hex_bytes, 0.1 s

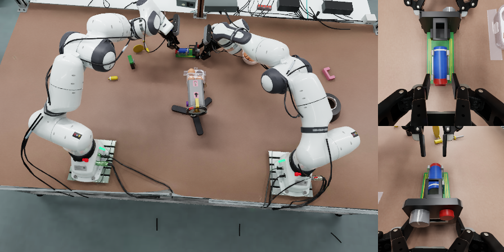R 68 1258 970, -69 72 6, 8 0 100, 77. L -56 1198 975, 45 89 -2, -5 0 -100, 39. Camera 1276, 1 93 36, 100 -1 0

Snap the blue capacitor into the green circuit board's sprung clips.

800800800800800800956800800800800800800907
